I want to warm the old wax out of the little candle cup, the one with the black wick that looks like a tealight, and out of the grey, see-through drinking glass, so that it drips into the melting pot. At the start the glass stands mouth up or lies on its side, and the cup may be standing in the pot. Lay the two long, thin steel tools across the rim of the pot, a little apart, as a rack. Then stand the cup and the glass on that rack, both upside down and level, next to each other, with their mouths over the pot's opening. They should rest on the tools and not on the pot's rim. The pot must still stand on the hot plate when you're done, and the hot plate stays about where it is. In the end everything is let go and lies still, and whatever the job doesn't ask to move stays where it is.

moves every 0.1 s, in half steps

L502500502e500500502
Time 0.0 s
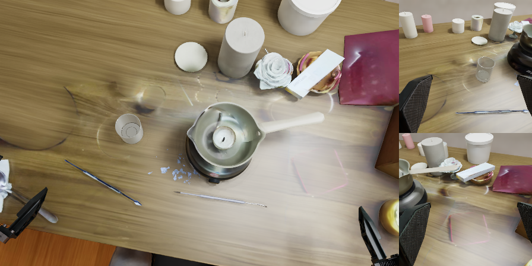C576 R581631256479528594598504520082e561638189 L445632268554524580583496445082e447640201

L510500508501504496500e500502508
L522500516502510491500e499506516
L533498524504516487500e499508527
L545498532505522485500e499510535
L558496537504526481500e500512543
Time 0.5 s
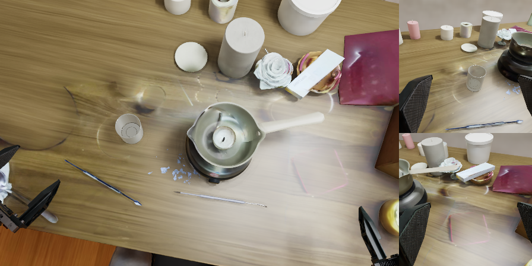C576 R581631256479528594598504520082e561638189 L450632271562519576578491438082e447642205

L572494543504532481500e502512551
L584490544504536479500e501510559
L596488544502542481500e503508565
L608484540502548481500e506504570
L619480534503552485500e509500576
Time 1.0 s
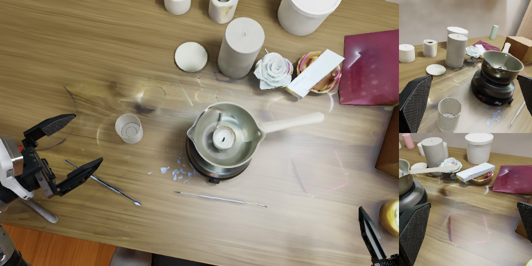C576 R581631256479528594598505520082e561638189 L471629282584503553553483417082e449644219

L625480526502554489500e511496577
L633478514501558496500e514490581
L635478504500558502500e516484582
L635482494500558508500e518476582
L631488484501556516500e520470582
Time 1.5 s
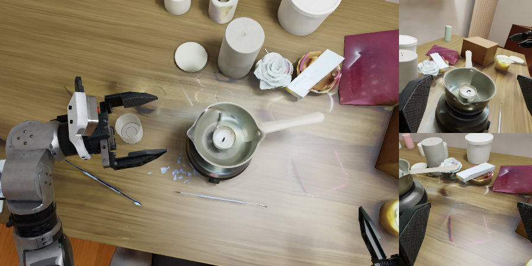C576 R581631256479528594598505520082e561638189 L499624284599502515515484402082e452641237

L624496475502556522500e522464579
L614502467503552528500e523458575
L601512466505548536500e524452571
L589522466508542541500e523446567
L573530469511536545500e524442560
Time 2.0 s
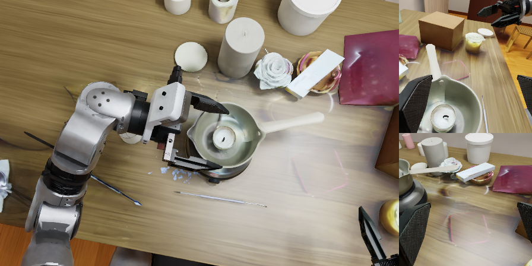C576 R581631256479528594598505520082e561638189 L520624278596521481484486402082e457633252

L558538476514530548500e523440553
L542538486516524548500e524438548
L528542497516518550500e520438541
L514540507520510547500e519438535
L504538518522506547500e518440529
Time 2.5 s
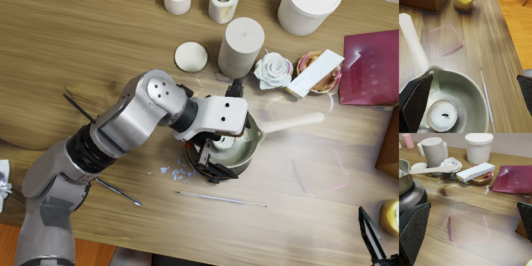C576 R581631256479528594598505520082e561638189 L529635275575559470471489405082e462619262

L493532526523502542500e515442524
L488524531522500538500e514444520
L481516538521496535500e511448516
L481508538520494531500e511452512
L481502538519494525500e510458508
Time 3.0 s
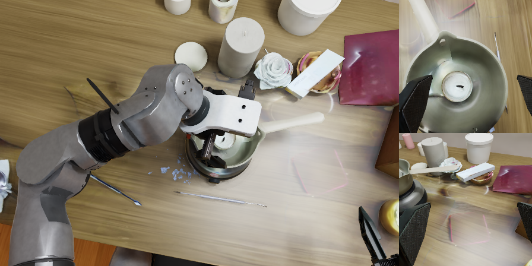C576 R581631256479528594598505520082e561638189 L525642281554582479473493404082e464609266

L484496534516494519500e507466507
L489492529514494511500e505472505
L494486524511496506500e505478503
L500482518508496500500e502484502
L505478513506498499500
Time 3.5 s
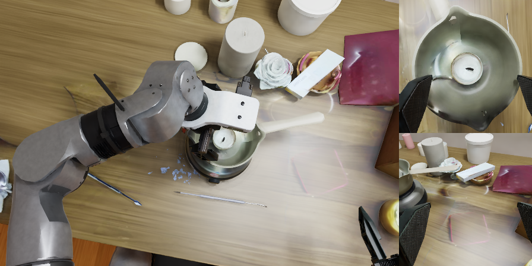C576 R581631256479528594598505520082e561638189 L522644284546587484476496403082e464606266

L508478511505500497500
L508478511505500497500
L510478508505500495500
L510476508507500495500
L507480507505500495500
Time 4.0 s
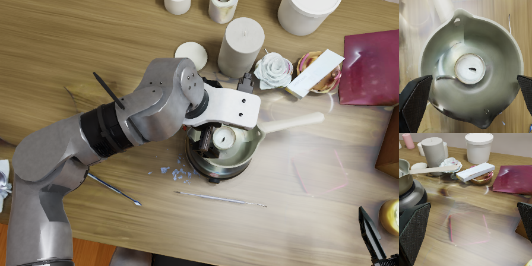C576 R581631256479528594598505520082e561638189 L522642285547587486476497403082e465605267

L505488503
L502494502
hold
hold
hold
hold
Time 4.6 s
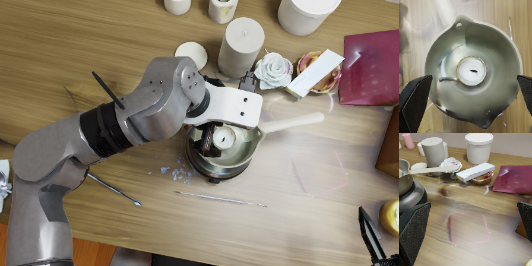C576 R581631256479528594598505520082e561638189 L523641285548587487476498403082e465605267

L504512501500500500472
L506522501500500500472
L510532498500500500482
L508536498
L508538498
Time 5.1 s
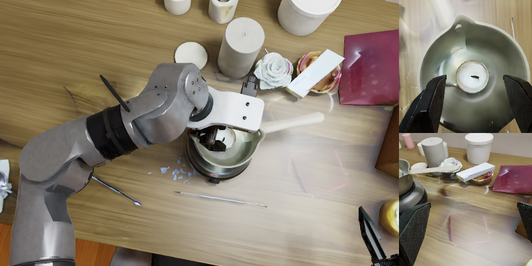C576 R581631256479528594598505520082e561638189 L524644285548586487476499403054e466607266

L506538501
L504538499
L504540499
L504538499
L504534499
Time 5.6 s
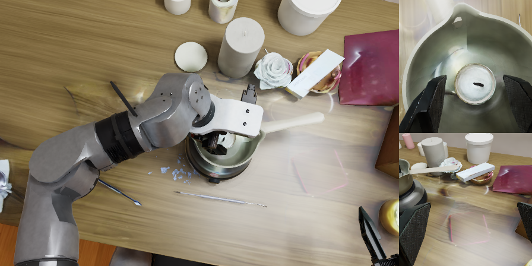C576 R581631256479528594598505520082e561638189 L526652285548587487476499403054e467611266

L500528500
L500522498
L500516498
L500512498500500502460
L500510498498500502460
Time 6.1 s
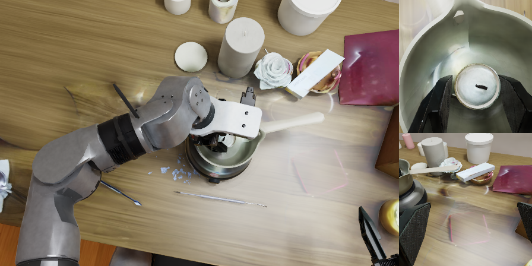C576 R581631256479528594598505520082e561638189 L526655285548587487476499403042e467612265

L499508496498500502460
L499510496498500502460
L497508496498502502460
R500500500500498500460 L497496496
R498500500498496498460 L495484497
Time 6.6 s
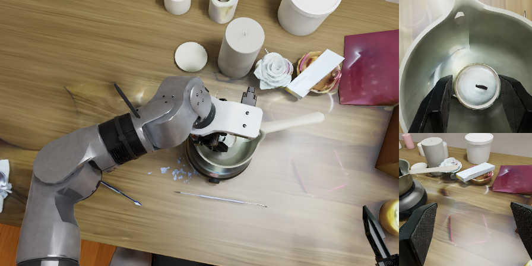C576 R581631256479528594598505520060e561638189 L526655285548587487476499403042e467612265

R498500500498496498460 L496474499
R498500500498494498475 L498462500
R498500500500496498487 L500468502
R498502500498496498500 L496468501
R494504501498494498500 L495466503
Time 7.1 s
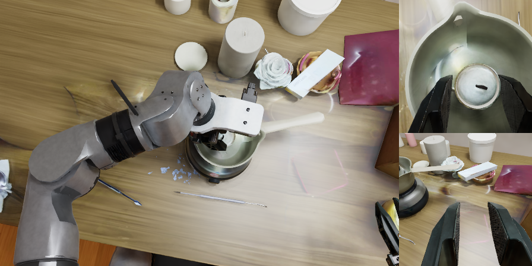C576 R580631256477529593597504523025e562637189 L525650285546588487476498403042e467609266

R492504502497492496500 L493458505
R492504502497492496500 L493458504
R494504501497494496500 L493458504
R494506501495494497500 L491458504
R494506501495494497500 L493458504
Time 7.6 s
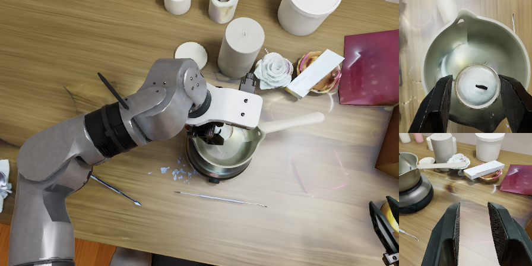C576 R578632257472531591596504528025e563636188 L523643286546588487476498403042e465605266

R492508502495492495500 L487462507501498494490
R488512502495492495500 L485464507500496490490
R486512503495490495500 L483462507500496488490
R486514503495490495500e506492491 L483464505500496488490
R486512503495490495500e506490491 L483466505500496488490
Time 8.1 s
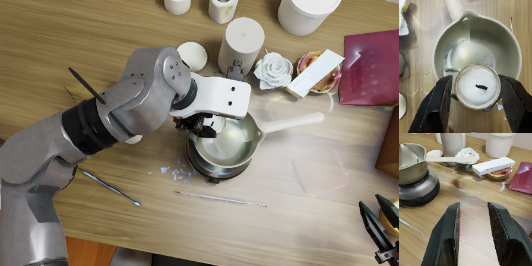C576 R575634257467536587594502535025e563636188 L519637288551585489479500402042e461603266

R487510505497492496500 L485470505500498488490
R477506507500488498500 L483470505497496486490
R473508505500488498500 L479470508498496482490e465490491
R470510504498486498500 L477470509498494480490e461492489
R470510504497486496500 L479470508500494480490
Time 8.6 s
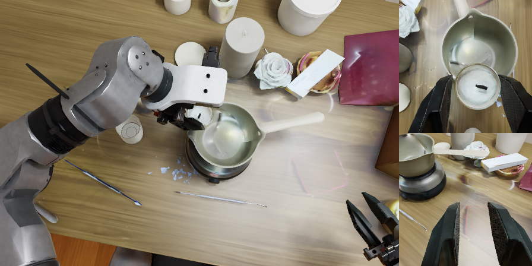C576 R571637258461538584591501542025e564635187 L513632289560580490484500401042e454602264

R470514504497486496500 L483472505500496480490
R478510504499490494500 L487474507501496484490
R478510504499490494500 L487474507501496485490
R478514502497490495500 L483474507501496485490
R474518503496490493500 L478472511503494483490
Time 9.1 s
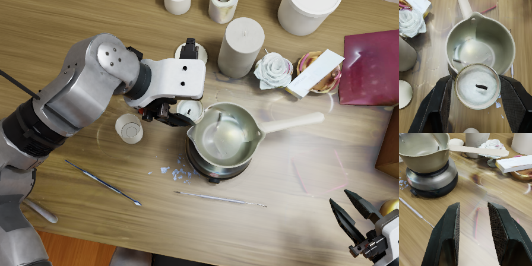C576 R566639259454540580587501549025e564635187 L510630291566574492488500401042e449603262

R472518503496488493500 L478472511502494481490
R470518504496488493500 L480470510502494481490
R472518503496488493500 L478470511502494481490
R482512504499492494500 L485474509501496485490
R482512504499492494500 L485476509502496487490
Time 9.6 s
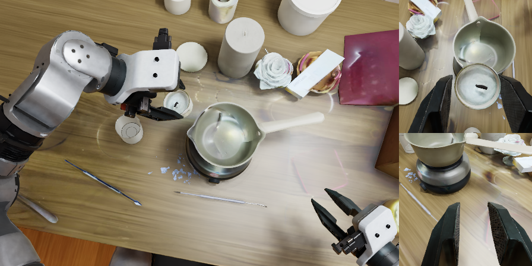C576 R559643259448543574582500557025e563636188 L505626293574567496493501400042e444604259

R480514502499492494500 L485476507502496487490
R474516503497490495500 L481474508501494485490
R472516503498488492500 L479472508501494484490
R470518504496488493500 L480472510503494483490
R470516504498488492500 L478472511503494483490
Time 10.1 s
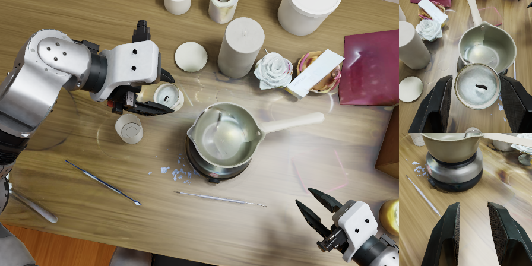C576 R553646259443547568577500564025e563636188 L501623294579561499497502400042e441605257

R472516503498488492500 L481472508503494485490
R474516503498488492500 L481472508501494485490
R473516505498486492500 L481472508501494485490
R473516505498486492500 L481472508503494485490
R472516503498486492500 L481470508503494485490
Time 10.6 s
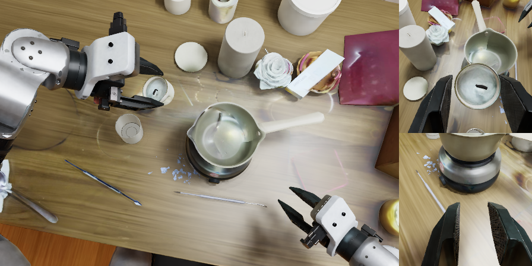C576 R547649260439549562571499571025e563636189 L497620296584555502502502400042e439605255

R474518501498488492500 L481470508503494485490
R474518503498486492500 L481470508503494485490
R478514504499490494500 L483474507502496489490
R478516504499488494500 L485474507504496489490e490488490
R478518502499488494500 L485474505502494487490
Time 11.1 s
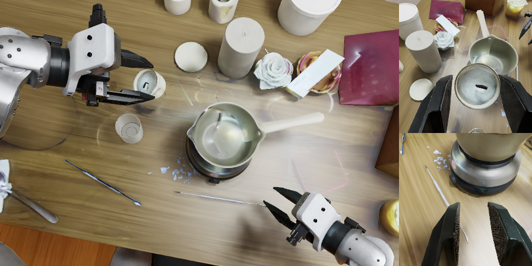C576 R541653260434552554563499578025e564637191 L494617297587548506506502400042e437604253

R474520503498484492500 L485472505504494487490
R474520501496484493500 L487472505501494485490
R474520501496484493500 L483470507503494485490
R478516502496488493500 L483472507504494487490
R478516502498486492500 L485472507504494487490
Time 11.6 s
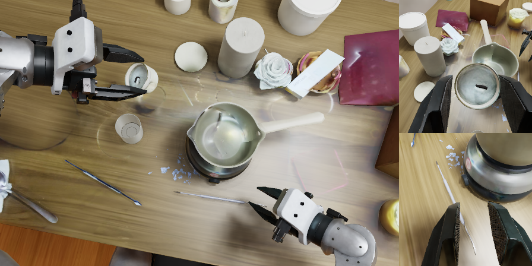C576 R535657260430556545553499584025e564637195 L491614298590542510510501401042e435604251

R480518502498484492500 L487472505504492487490
R480520500498484492500 L487472505504492487490
R480516502498484492500 L487472505504494489490
R482514502498486492500 L491472504504496489490
R484514501499488494500 L489476504504494489490
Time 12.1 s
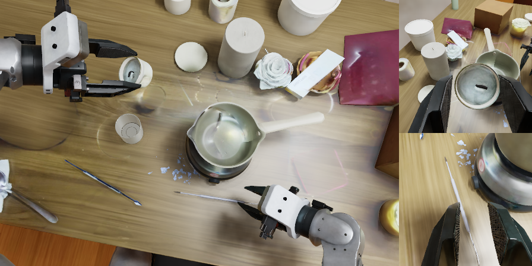C576 R530660260428559537545499589025e565637198 L489611299592537513514501401042e434604250

R490510500499492496500 L491480504504496491490
R492508502499490494500 L493480504505496493490
R493506504501488494500 L494478501504496491490
R491510504499488494500 L492478502504494491490
R492510502499488494500 L492480502504494491490
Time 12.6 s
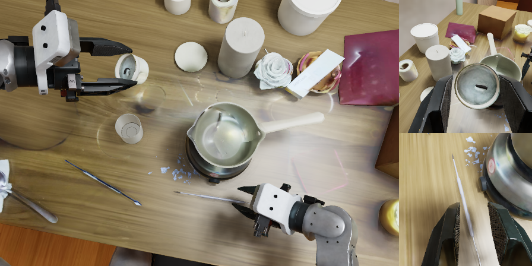C576 R528662259427562529537500593025e565637201 L488609300593533517518501402042e433604249

R492508502499490494500 L494478501505496493490
R492508502501490494500 L494480501505496493490
R493508504501490496500 L494480501505496493490
R493506504501490496500 L494480501504496491490
R495504505501492496500 L494480501503498493490
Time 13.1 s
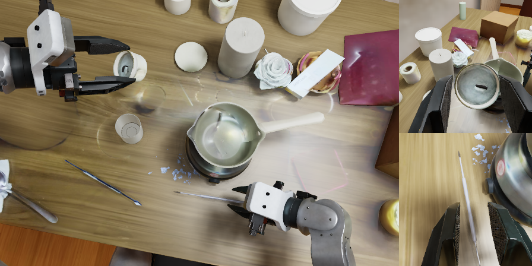C576 R526664259426563523530501595025e566637204 L487608300594529520520501402042e432604248

R497506505501490494500e512492518 L494482501505496493490
R497508505499486494500e513490522 L494484501504494491490
R494508501499484494500 L494482501504494491490
R488504500498484498500 L496478499504494491490
R490504500498482498500 L496478501506494491490
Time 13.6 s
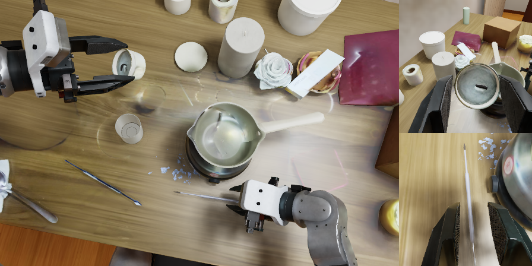C576 R525667259428568515521501598025e567636207 L487607301594526523524500403042e431605247

R492504502498486498500 L496482499504496491490
R494500501500492500500 L498482500505498493490
R496498503 L498484498503498495490
R499494506e507492507 L498486498
R499496506e507492507 L498486498
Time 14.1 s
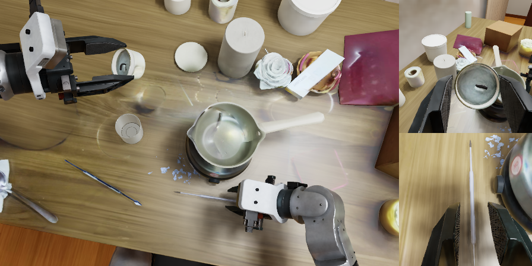C576 R525668258429569511517502599025e568635209 L487606301594523525526501403042e431605246

R497492505 L496490501
R491490504 L498494500
R495492505 L498496500
R497494505
R498496502
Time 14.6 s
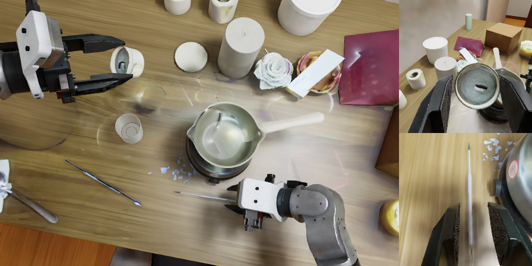C576 R524667259427568511516502599025e568635210 L486605301594522525526501403042e431605245

hold
hold
hold
R498512498
R495526497
R493538497
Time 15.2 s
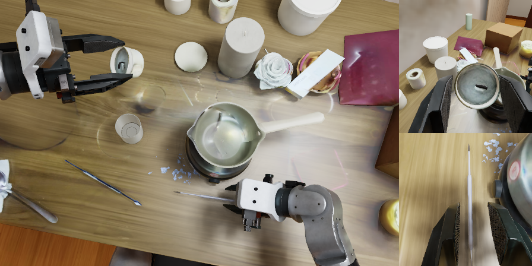C576 R524668259427567511516501599025e568635210 L486605301594522526526501403042e431605245

R495542497
R498538498499498494500
R502534498499498494500
R504528497500498492500
R504522499501500494500
